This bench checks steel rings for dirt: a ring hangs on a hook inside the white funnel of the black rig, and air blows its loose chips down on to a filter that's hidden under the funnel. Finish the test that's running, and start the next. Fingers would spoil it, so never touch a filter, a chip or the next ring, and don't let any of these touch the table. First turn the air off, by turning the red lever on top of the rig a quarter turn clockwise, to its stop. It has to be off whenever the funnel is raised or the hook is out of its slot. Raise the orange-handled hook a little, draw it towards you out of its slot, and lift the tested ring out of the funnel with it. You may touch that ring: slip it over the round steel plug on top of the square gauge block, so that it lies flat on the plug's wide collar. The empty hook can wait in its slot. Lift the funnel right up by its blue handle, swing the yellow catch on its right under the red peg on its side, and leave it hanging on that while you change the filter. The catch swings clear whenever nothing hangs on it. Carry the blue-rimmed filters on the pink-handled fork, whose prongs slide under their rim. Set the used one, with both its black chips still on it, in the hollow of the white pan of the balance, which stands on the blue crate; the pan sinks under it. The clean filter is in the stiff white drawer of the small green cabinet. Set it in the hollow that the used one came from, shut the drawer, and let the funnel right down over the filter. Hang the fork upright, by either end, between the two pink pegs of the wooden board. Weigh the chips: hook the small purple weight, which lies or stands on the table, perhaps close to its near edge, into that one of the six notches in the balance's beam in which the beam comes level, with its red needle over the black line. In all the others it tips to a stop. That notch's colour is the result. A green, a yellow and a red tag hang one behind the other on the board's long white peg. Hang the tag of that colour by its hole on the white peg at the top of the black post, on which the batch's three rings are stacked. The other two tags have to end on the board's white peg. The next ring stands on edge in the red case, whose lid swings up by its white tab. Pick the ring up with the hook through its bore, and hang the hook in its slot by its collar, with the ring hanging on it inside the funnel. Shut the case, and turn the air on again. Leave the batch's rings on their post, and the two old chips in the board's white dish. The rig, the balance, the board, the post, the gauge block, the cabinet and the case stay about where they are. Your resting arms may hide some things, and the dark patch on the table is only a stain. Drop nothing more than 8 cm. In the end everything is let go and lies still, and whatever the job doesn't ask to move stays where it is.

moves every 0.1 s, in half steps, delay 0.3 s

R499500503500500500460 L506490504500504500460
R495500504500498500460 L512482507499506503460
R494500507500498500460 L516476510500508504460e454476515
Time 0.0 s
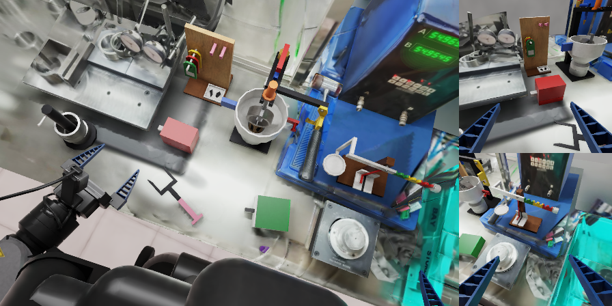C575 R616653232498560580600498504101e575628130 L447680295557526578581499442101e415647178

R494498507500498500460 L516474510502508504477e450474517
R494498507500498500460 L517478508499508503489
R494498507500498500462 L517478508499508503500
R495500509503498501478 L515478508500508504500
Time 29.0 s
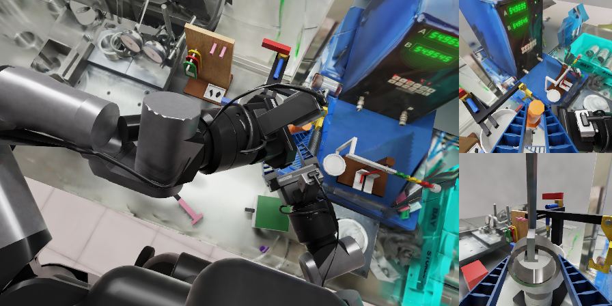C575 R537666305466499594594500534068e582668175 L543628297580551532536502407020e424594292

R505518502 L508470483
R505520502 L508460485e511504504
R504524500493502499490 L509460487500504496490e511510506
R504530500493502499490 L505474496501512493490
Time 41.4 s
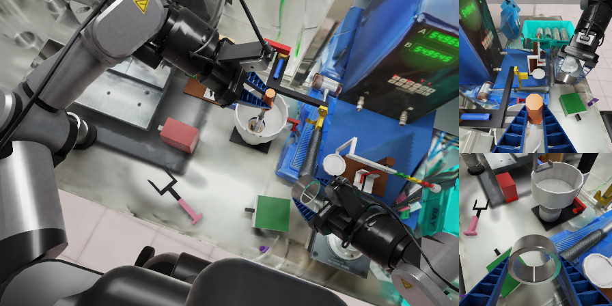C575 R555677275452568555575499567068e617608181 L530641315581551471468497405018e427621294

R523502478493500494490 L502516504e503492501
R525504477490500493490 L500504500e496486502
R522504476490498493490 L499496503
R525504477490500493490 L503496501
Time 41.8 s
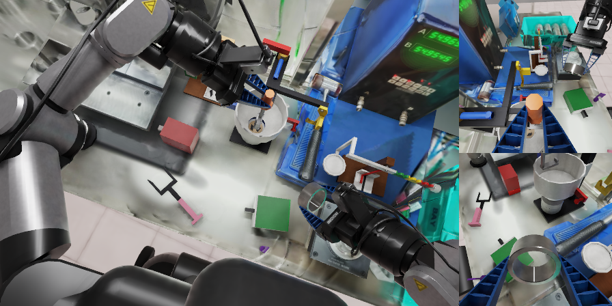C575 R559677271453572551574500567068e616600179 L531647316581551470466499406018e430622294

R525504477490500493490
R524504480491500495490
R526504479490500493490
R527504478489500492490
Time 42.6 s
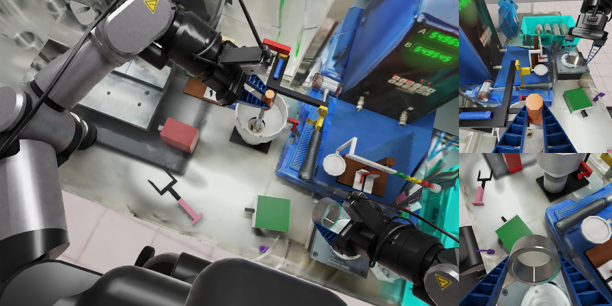C575 R568677261459583539572503569068e612585180 L531647317581551470466499406018e429620294

R526504481487498486490
R523504483488500488490
R523506483485500487490
R523504483484500485490
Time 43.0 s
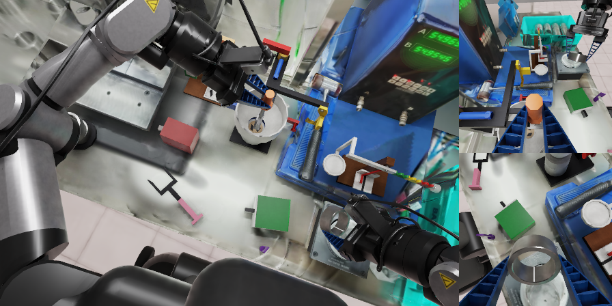C575 R572678257467589531571503570068e612585180 L531647317581551470466499406018e429619294

R511500495492500493490e489460527
R509500500493498490490e464384559
R523500493488500484490e450352576
R531498495486500480490e442344584
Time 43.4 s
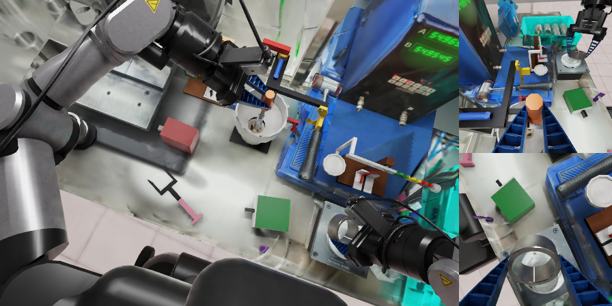C575 R576679253474594521571504570068e615592180 L531647317581551470466499406018e429619295

R531498495485500476490e432330596
R529498495485498476490e421320605
R531498495484498475490e412314609 Le496488500
R531498495485500476490e405310608 Le496488500
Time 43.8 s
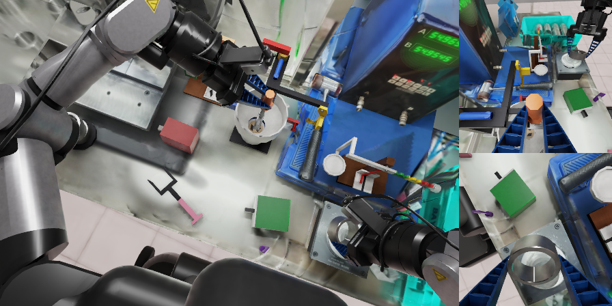C575 R578680251480597515571504570068e615591185 L531647317581551470466499406018e429619295

R533496496486500475490e399312605
R533494496488500479490e395320597
R522494501493498486490e397336586
R514502496491500491490e397346581
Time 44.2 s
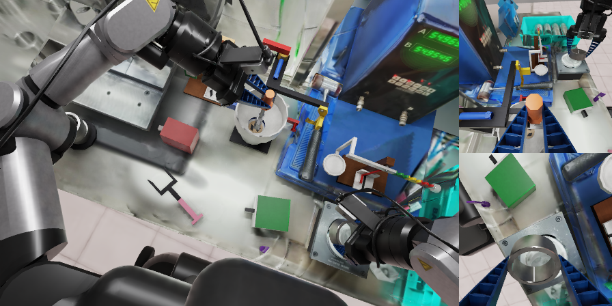C575 R580681249491599505571503570068e614587192 L531647317581551470466499406018e429618295

R511504495492500493490e394346580
R509502496494502492490e391346578
R508502494495502494490e390346576
R508502494496500495490e387346575
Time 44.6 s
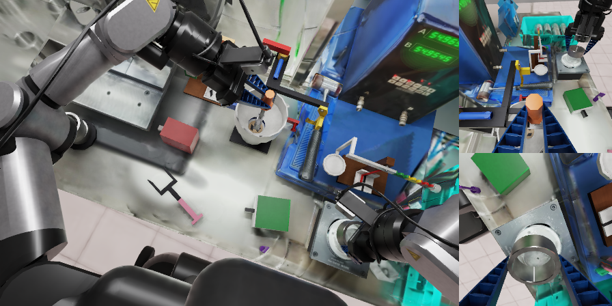C575 R583681249498600500570501571068e612583198 L531647317580551470466499406018e429618295

R509502496495500494490e383346577
R509502496492500493490e380344583
R509502496493500494490e377344582
R509502496495502494490e375344578
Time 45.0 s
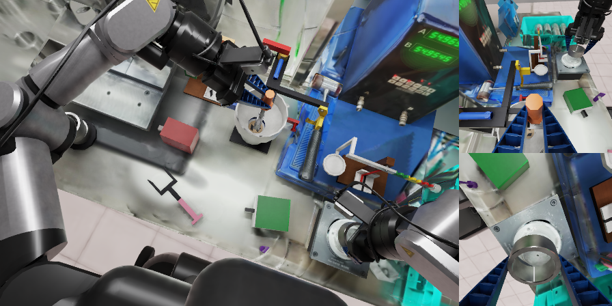C575 R584681248502600497571501571068e612583200 L531647317581551470466499406018e429618295

R510504493495502494490e372344580
R510504493492500493490e368344581
R511504495492502493490e365344585
R509502496495502494490e365344581
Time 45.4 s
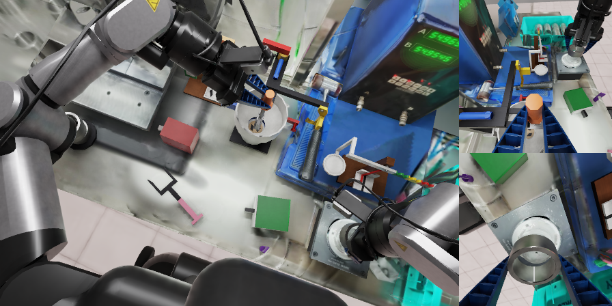C575 R585681247507600493570500571068e611582204 L531647317581551470466499406018e429618295

R506502495e367344571
R504502498e368346568
R503502496e369346565
R503500496e369346565
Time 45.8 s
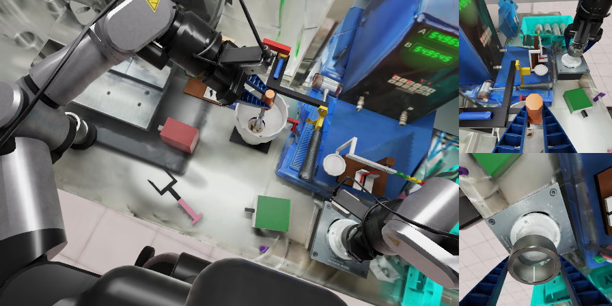C575 R587682247510599490571500571068e610582207 L531647317581551470466499406018e429618295

R503500496e369346565
Re369346565
Re369346565
Re369346565
R502502499 L500502500
R503504501 L501504502
R501506502 L501506502
R501506502e510522498 L503508501
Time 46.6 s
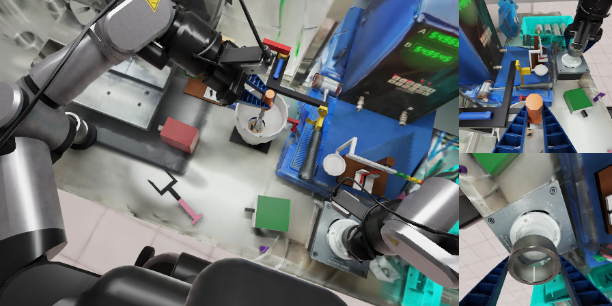C575 R587682247511599489571500571068e610582207 L531647317581551470466499406018e429618295

R501504502e512526497 L503510501
R498506501 L503510501
R501506502 L502508504499498503490
R501506502 L502506504
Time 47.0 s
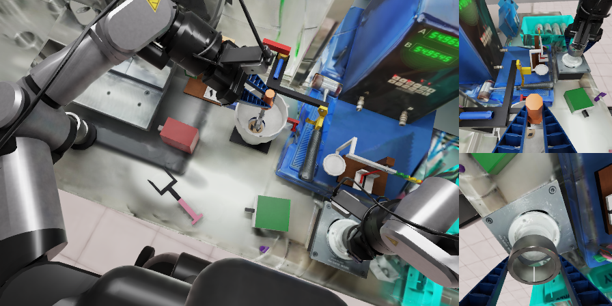C575 R587683247511599489571500571068e611584207 L531647317581551470466499406018e429618295

R499506503e508520498 L504504505
R499506503e508524498 L504504505
R498508501 L504504505
R500506500 L502504504
